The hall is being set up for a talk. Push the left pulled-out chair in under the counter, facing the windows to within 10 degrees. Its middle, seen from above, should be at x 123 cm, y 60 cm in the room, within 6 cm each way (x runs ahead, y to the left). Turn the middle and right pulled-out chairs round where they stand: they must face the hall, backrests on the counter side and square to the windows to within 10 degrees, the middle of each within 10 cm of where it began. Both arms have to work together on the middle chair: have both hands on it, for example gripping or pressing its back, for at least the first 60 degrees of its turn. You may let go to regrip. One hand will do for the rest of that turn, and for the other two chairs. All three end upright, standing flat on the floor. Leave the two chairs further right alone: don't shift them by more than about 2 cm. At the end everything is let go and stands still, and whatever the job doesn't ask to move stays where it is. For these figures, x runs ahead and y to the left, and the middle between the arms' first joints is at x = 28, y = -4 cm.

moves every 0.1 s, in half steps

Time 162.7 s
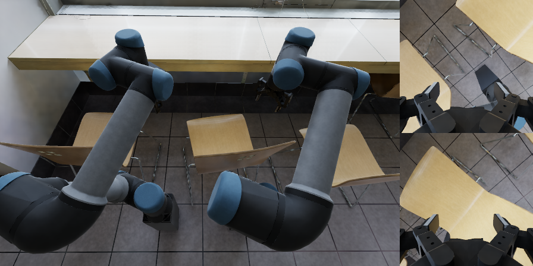C556 R573644381498600501574502433085 L449647379501600497576498435085

R501490490496498500500 L482496495500508500500
R501478482492496499500 L465492488500516500500
R500464462486492497500 L433484476502530500500
R501458448482492497500 L416478468502538500500
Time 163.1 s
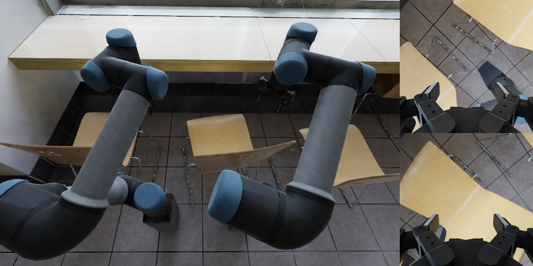C556 R573639377499600495576497435085 L442645376501600498568498426085

R501458420478488497500 L386470458502554502500
R502464402476488496500 L369468451502562502500
R503482386478488497500 L357466447502568502500
R504498384482492497500 L355464446502566500500
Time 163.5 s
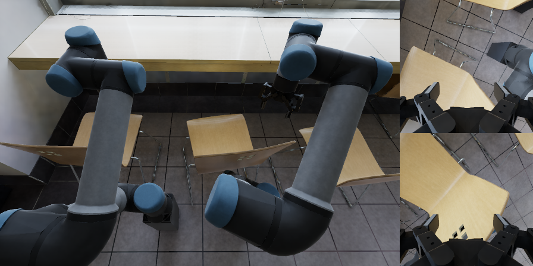C556 R574633359503598481580487442085 L418639368499600500534500406085

R502510382484492499500 L357464447502566500500
R502512384484492499500 L357466447502566500500
R501512396486492499500 L357466447502566502500
R502510412488494499500 L357466449502566502500
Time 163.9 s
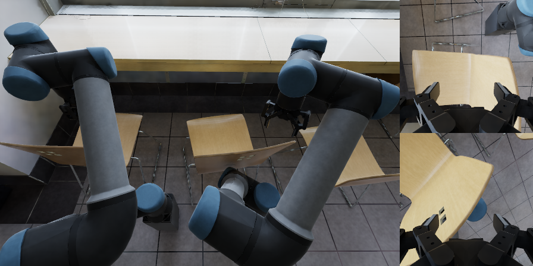C556 R574635339505596473583481447085 L392632359499600502493502400085

R500510434490496499500 L357466449502566500500
R499508450492498499500 L359466449502568500500
R500506474 L360472441502568500500
R499504488 L362478435502570502500
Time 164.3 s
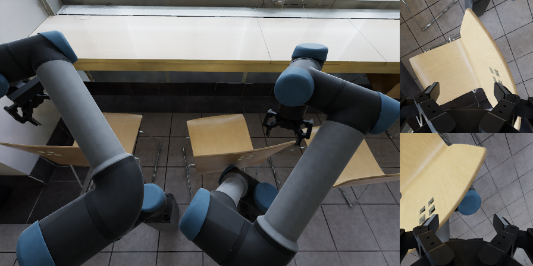C556 R574635331506595470583479449085 L366626349500600504451503413085

R500504498 L377500414504572502500
R498506498 L393516397506574504500
R500506498 L414536378508572505500
R500504498 L422546375510570505500
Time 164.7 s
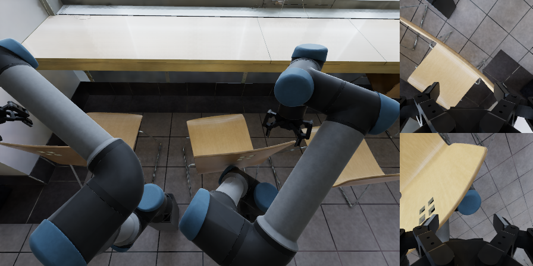C556 R574636331506595470583479449085 L347629330499600509417504444085

L432566379514568507500
L435580388520568507500
L462614431535552510500
L486638469548538509500
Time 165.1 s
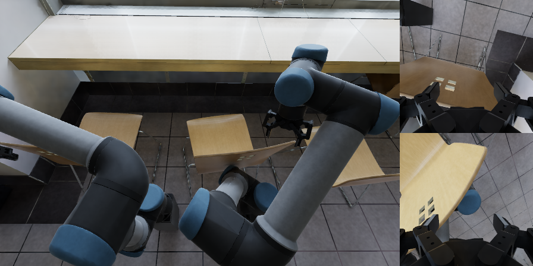C556 R574636331506595470583479449085 L337645313499597525402504481085

L509654509558522508500
L515650519558518506500
L520650527560514506500
L520650527560514506500
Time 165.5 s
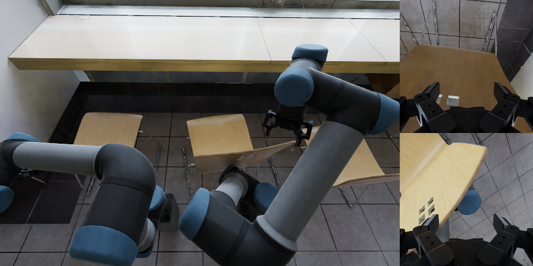C556 R574636331506595470583479449085 L339672317500581559400504494085

L520650527560514506500
L520650527558514506500
L526648536548512503500
L529648544538510502500
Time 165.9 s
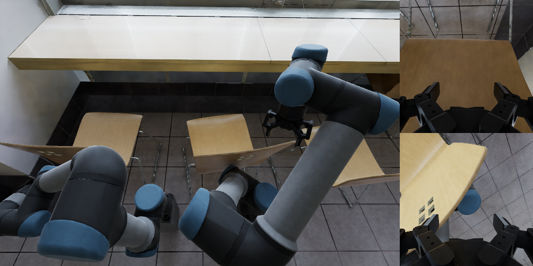C556 R574636331506595469583479449085 L343699323503556583400500503085

L531626548520506501500
L531608546510502501500
L526574538
L522560532
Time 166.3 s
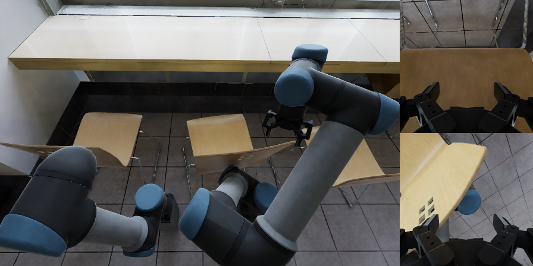C556 R574636331506595469583479449085 L347717331504550586400499505085

L513530517
L507516509
L504504500
L504504500
L504502500
L502502500
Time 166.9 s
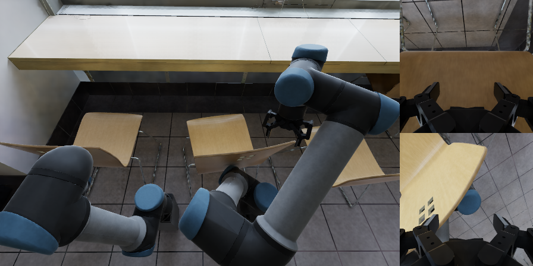C556 R574636331506595469583479449085 L348719332504550586400499505085

hold
hold
hold
L505502512
L508502525500502500500
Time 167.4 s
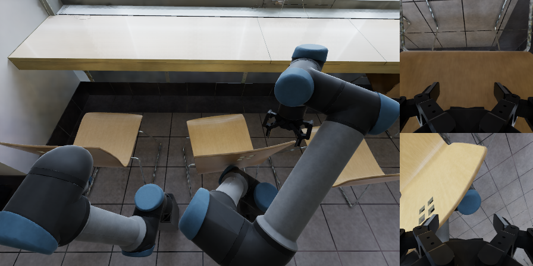C556 R574636331506595469583479449085 L349720333504550586400500505085

L508502537
L503500540
L504500538
L504500534
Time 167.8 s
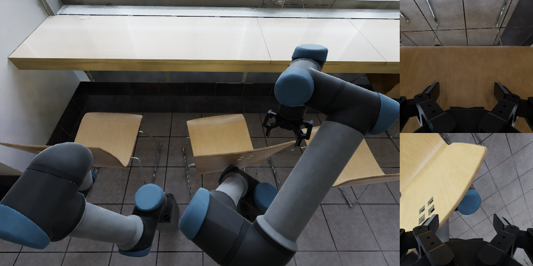C556 R574636331506595469583479449085 L350719340505550586400500506085

L502502526
L501502522
L501500518
L501496518
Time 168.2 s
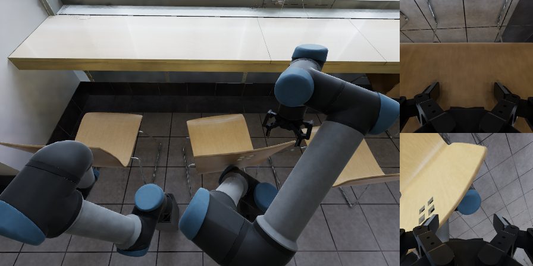C556 R574636331506595469583479449085 L350719344505550586400500506085

L501494520
L501492522
L500490530
L500490534
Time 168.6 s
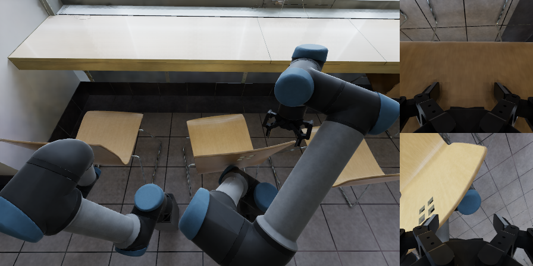C556 R574636331506595469583479449085 L350718348505551586400500506085

L501488544
L501488548
L500488556
L498490560
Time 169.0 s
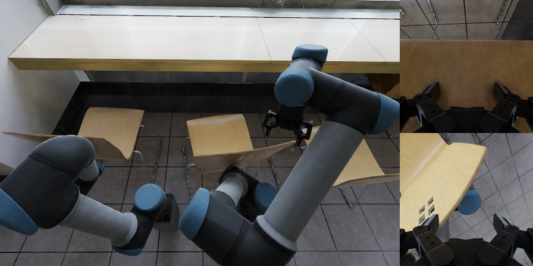C556 R574636331506595469583479449085 L350717357505551586400500506085

L499490570502498500500
L499488574
L501488578
L499488576
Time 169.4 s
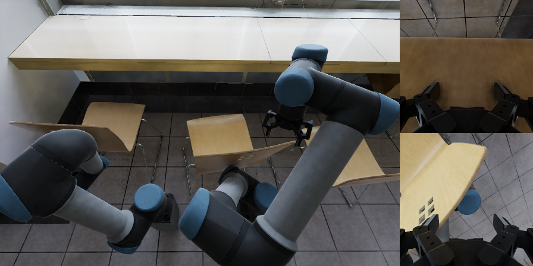C556 R574636331506595469583479449085 L351715369504550586400500504085

L501490576
L499488576
L501488578
L499488578500498500500
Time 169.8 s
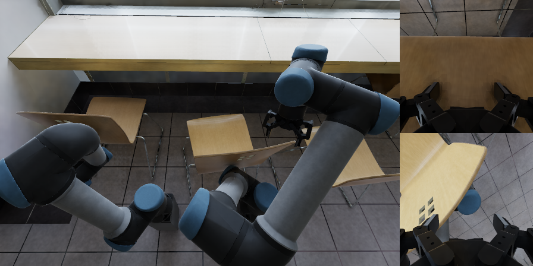C556 R574636331506595469583479449085 L351714383504550586400500504085

L501488576
L499488576
L501488576
L501490578
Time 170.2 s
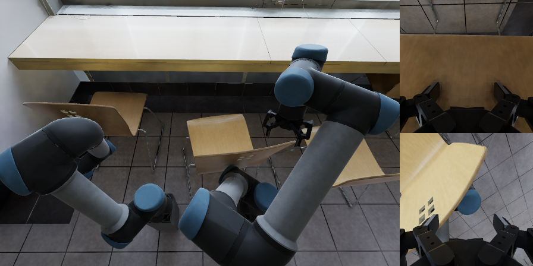C556 R574636331506595469583479449085 L351713396503551586400501503085

L501490578502498502500
L501488578
L501488578
L501488578
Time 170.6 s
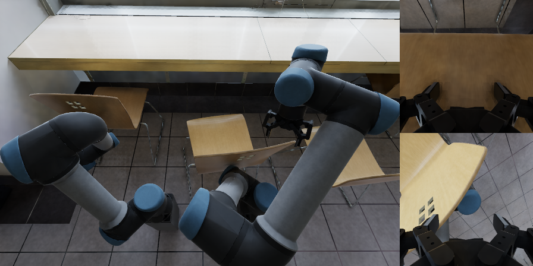C556 R574636331506595469583479449085 L351711410502551586400500502085

L501488578
L501488576
L501490576
L501490576500498500500
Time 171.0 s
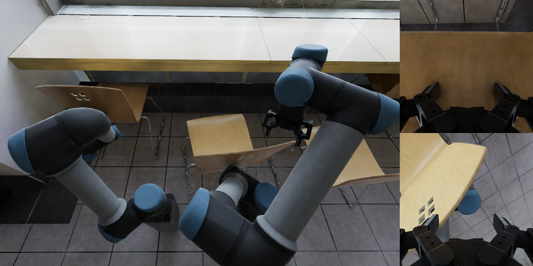C556 R574636331506595469583479449085 L351710423502551586400500502085

L503490578
L503488578
L503490578
L501490578
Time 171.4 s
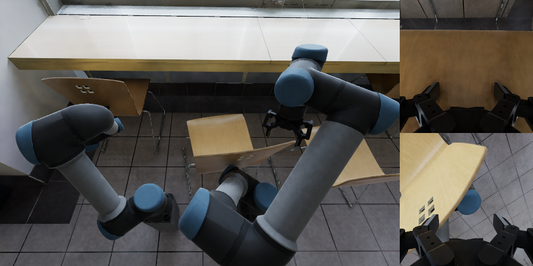C556 R574636331506595469583479449085 L351708437501551586400500501085

L501490578
L501490576502498500500
L503488576
L503490576
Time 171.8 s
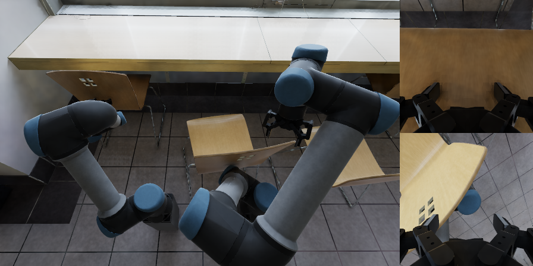C556 R574636331506595469583479449085 L351707449500550586400500500085

L503488578
L503490578
L503488578
L503490578500498500500
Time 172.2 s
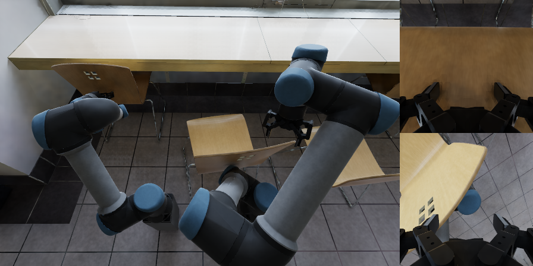C556 R574636331506595469583479449085 L352705464500550586400500500085

L503490578
L503490578
L502490568
L502488558
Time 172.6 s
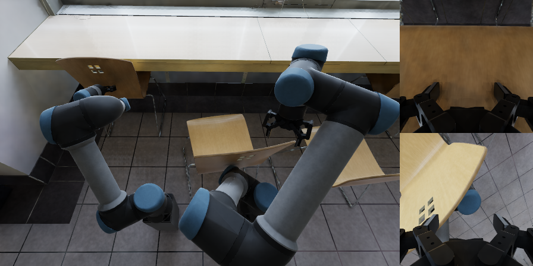C556 R574636331506595469583479449085 L352704477499551586400500499085

L503490542
L502490534
L503492518
L501494510
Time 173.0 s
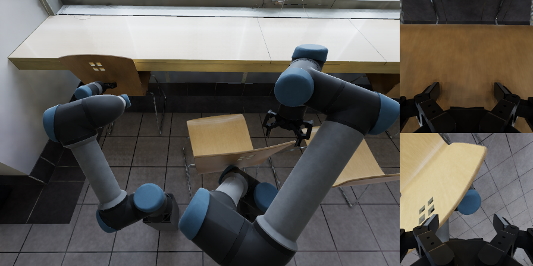C556 R574636331506595469583479449085 L352703482499551586400500499085

L503496488
L502496474
L502494446
L499492430
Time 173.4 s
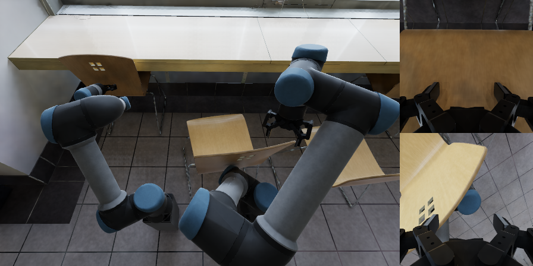C556 R574636331506595469583479449085 L353703476500551586400500499085

L499492422
L499492428
L497492456
L495490480
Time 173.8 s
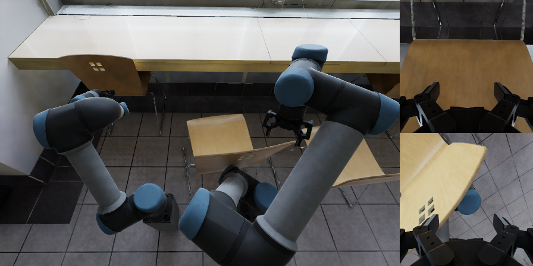C556 R574636331506595469583479449085 L353703465500551586400500499085

L496490498
L496492498
L496494498
L496494498
L498494498
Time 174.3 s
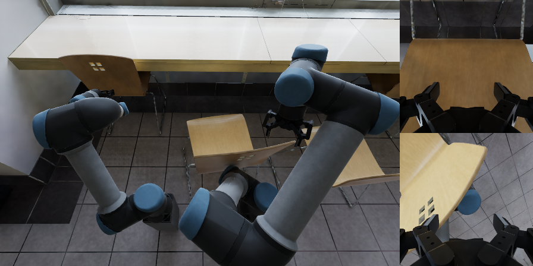C556 R574636331506595469583479449085 L352703465499551586400500499085

L498496500
hold
hold
hold
hold
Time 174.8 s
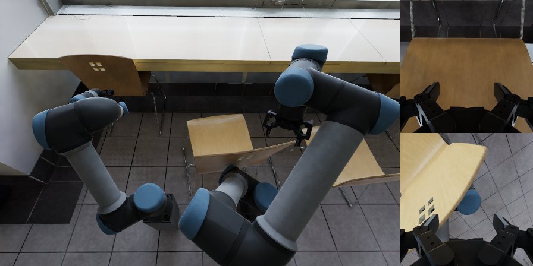C556 R574636331506595469583479449085 L352702465499550586400500499085

L515494487496498500460
L528488476490498499460
L551476457482500501460
L564470448478500501460
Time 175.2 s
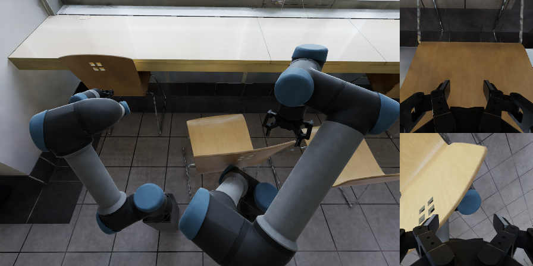C556 R574636331506595469583479449085 L358700459499557582400500499047

L589460426470500500460
L604454415464500500460
L614448405462502500473
L612448407462502500488
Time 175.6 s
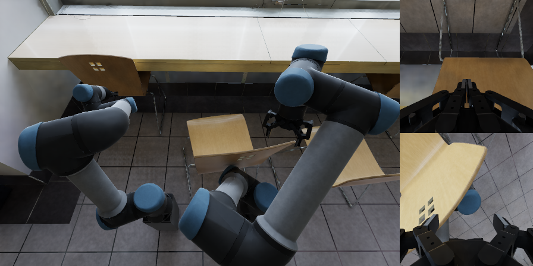C556 R574636331506595469583479449085 L376691443499573568400500499002

L612450407462500500500
L612448407462500500500
L612448405462500500500
L610448405462500500499
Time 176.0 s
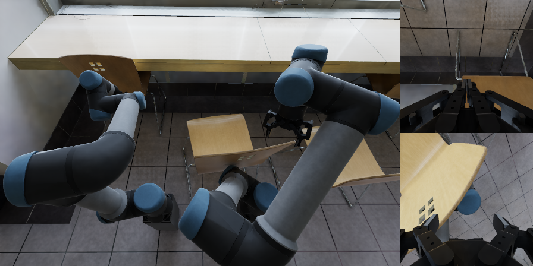C556 R574636331506595469583479449085 L396682426499588548400500499001

L610450405462500500499
L610448405462500500499
L612448405462502500499
L612446407462502500499
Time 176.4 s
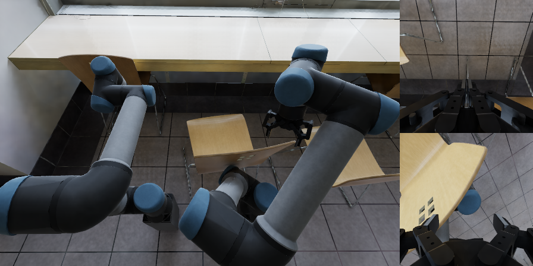C556 R574636331506595469583479449085 L416673408500597525400500499001

L612450407460500499499
L614450407460498499499
L620462412456498499499
L626470416456498499499
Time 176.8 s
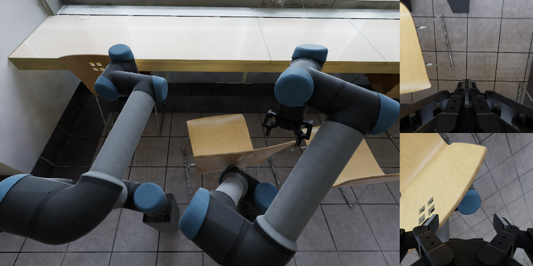C556 R574636331506595469583479449085 L437664391501600499400501498001

L633486423450494497499
L637494425450492497499
L641504431446490494499
L641506431446492496499
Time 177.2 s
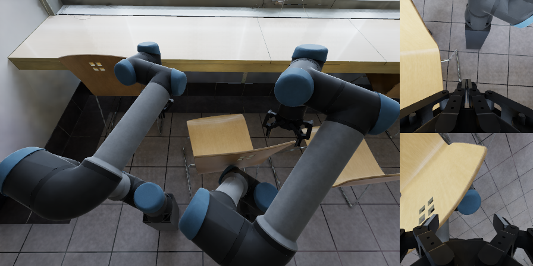C556 R574636331506595469583479449085 L462663378504594467400502492001

L641506433446492494499
L641506433446492496499
L635516431448490497499
L631528426450492497499
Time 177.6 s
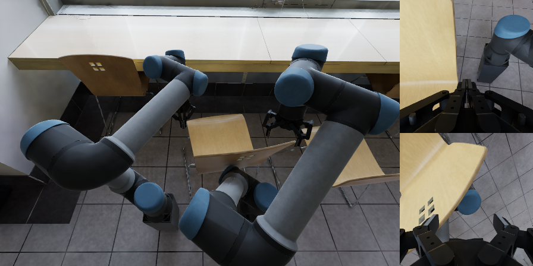C556 R574636331506595469583479449085 L487665365510578438401501486001

L605562421462494498499
L586590417470496498499
L547602427486498501499
L526594440494500500499
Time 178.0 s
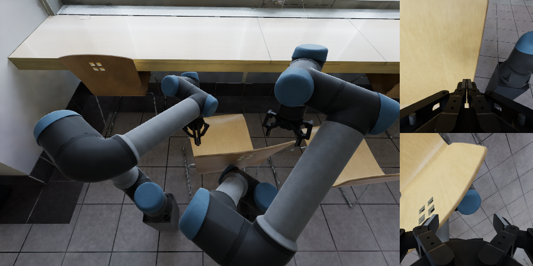C556 R574636331506595469583479449085 L500680352513567427401500483001

L509572458
L506556468
L503528482
L503512492
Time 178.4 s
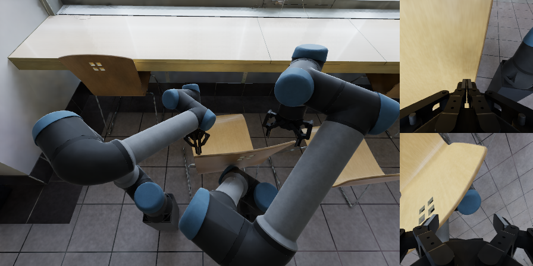C556 R574636331506595469583479449085 L501689347513567427401501483001

hold
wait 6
R498510500 L500502494
R498518500 L503504490498500502499
R498538500 L505504482
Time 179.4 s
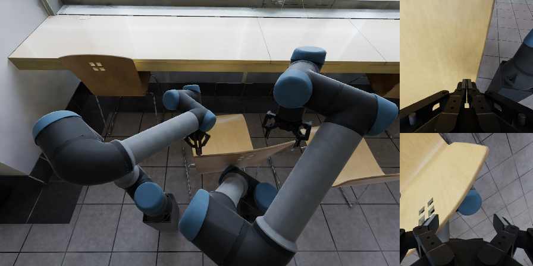C556 R574638331506595469583479449085 L502690345512567426401500483001

R498552498 L505502480
R498566498 L504500476
R498570498 L504500476
R498566506 L503500478
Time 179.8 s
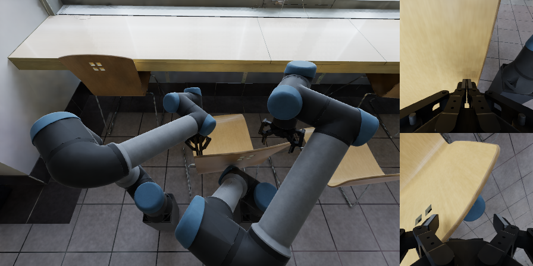C556 R574649331506595469583479449085 L503690341512566426401499483001

R495560510 L503500480
R493542516 L501500484
R493530516 L501500486
R493514516 L501500490
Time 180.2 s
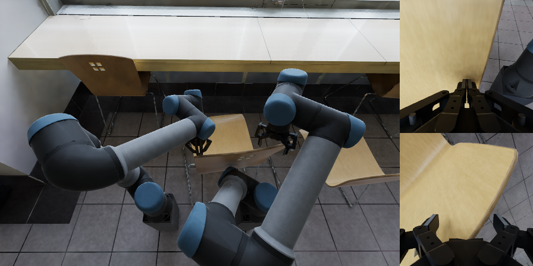C556 R573657334506595470583479449085 L503690339512566426401499483001

R493508512 L503500490
R495502510 L500500494
R497500508 L500500494
R499500508 L500498496
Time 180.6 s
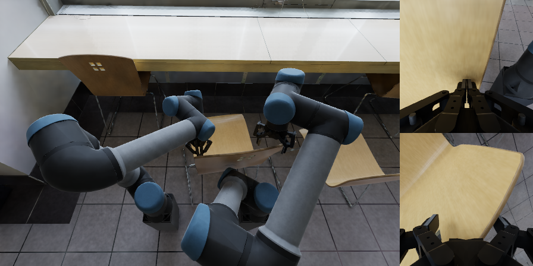C556 R572657336506595469583479449085 L503690338512566426401499483001

R499498508 L502496496
R501498508 L502494496500498500499
R503496508500498500500 L504492496
R507498511500496500500 L506492496500496500499
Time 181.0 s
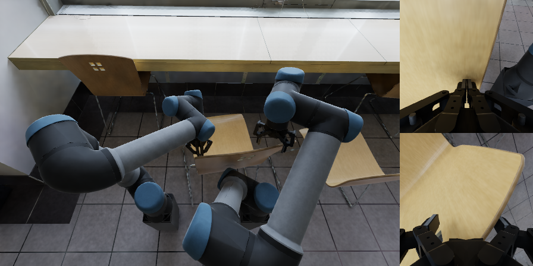C556 R573657337506595469584478450085 L504689337513566426402499482001

R507496512500494500500 L508492495500496500499
R509498517502492500500 L510492495500494500499
R509496517502492500500 L511492493
R513498521502492500500 L512492495500494498499
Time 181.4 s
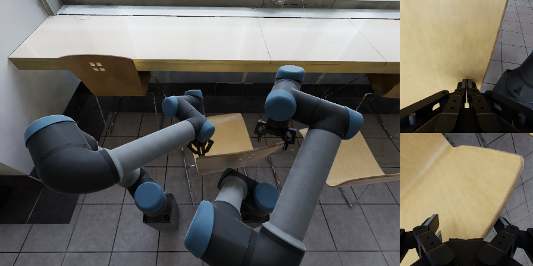C556 R575657339507595469586478453085 L506688337515567427402499479001

R513498521502492500500 L514492493
R513498523502490500500 L516492495500494498499
R513496523502490500500 L514494493500494500499
R512496525502490500500 L514494495500494500499
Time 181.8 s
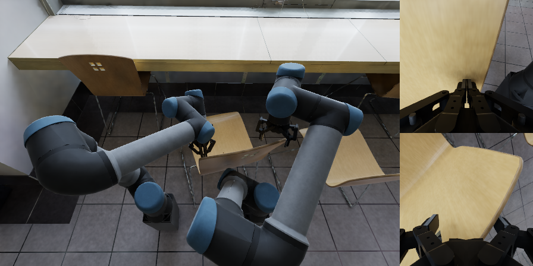C556 R577657342509595470588479458085 L508687336518567428403499476001

R512496525502492500500 L514492493500496500499
R512498525502490500500 L516492495500496500499
R512498525502490502500 L516492495500496500499
R510498525504490502500 L518492495500494498499
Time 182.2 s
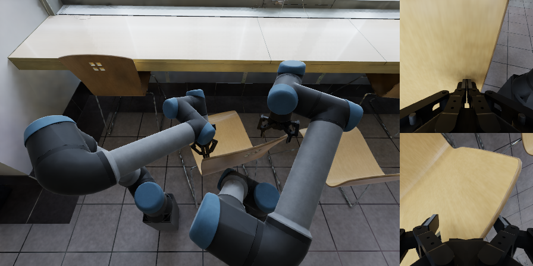C556 R579657346510595471591479463085 L511686335519567428404499473001

R510496525504492502500 L518492495
R510496525502492500500 L518492497500496498499
R510496525502490500500 L516492497498496500499
R510498525502490500500 L516492497
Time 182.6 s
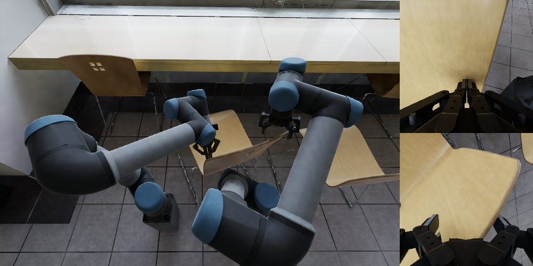C556 R581656350511595472592480468085 L514685335521567429404499471001

R510498525504490500500 L518492497500496500499
R510496527504490502500 L520492497
R508496527504490502500 L520492497500496500499
R508496527502490502500 L518492497498496498499
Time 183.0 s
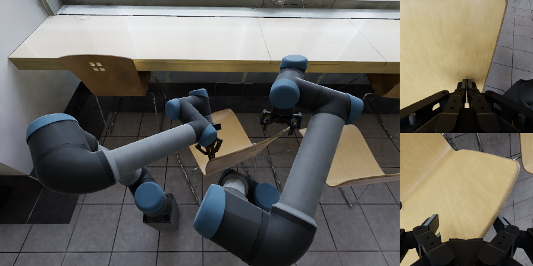C556 R583656354512596474594481473085 L517684335523567429405499468001

R508498527502492500500 L518492499500494498499
R508496527502492500500 L520492499
R508496527504490502500 L520494499
R508496527504490502500 L520494499498498500499
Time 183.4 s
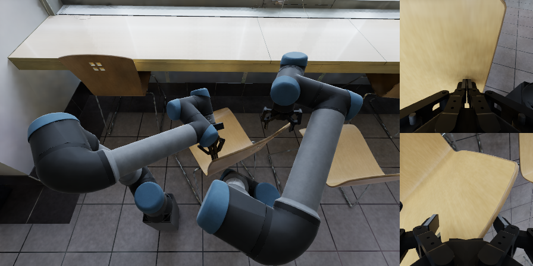C556 R585656358513596475596482478085 L519683335524567430406499466001

R500500500500500500500 L500500500500500500499
R500500500500500500500 L500500500
R495500488 L478506503
L488502501
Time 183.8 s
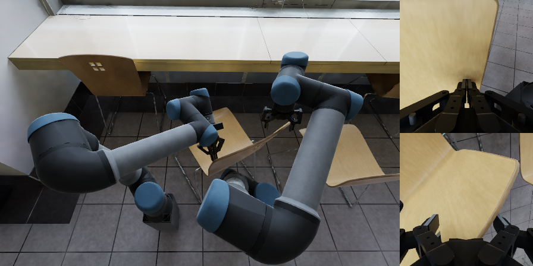C556 R585656358512596475596482478085 L519683335524567430406499467001

R496500494 L492502501
hold
hold
R503500492 L495500508
R507500486 L491500515
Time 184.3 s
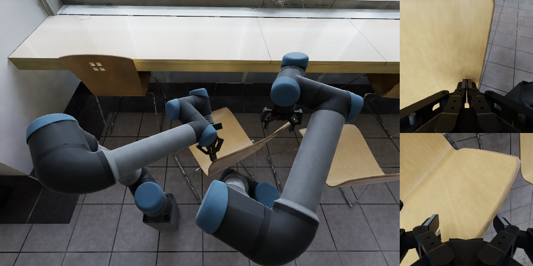C556 R585656357512596476596482478085 L518683335524567430406499467001

R508500476 L491494509
R504500472 L494488500500496498499
R499500480 L499490492
R501500492 L503496490
